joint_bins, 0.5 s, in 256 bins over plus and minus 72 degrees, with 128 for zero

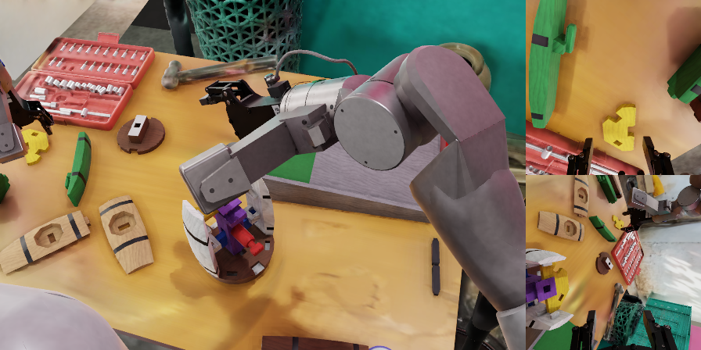R joints 27 45 -32 -115 -24 -13 55, 429 -37 273, 38 73 -56, 41 41 81, 57. L joints -69 35 87 -38 41 -44 -51, 568 392 50, 15 10 -98, -56 83 0, 60. Camera 12 -202 725, 60 17 -78, 19 -98 -8

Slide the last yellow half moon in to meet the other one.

128 128 128 128 128 128 128 213 130 121 130 142 133 125 138 218
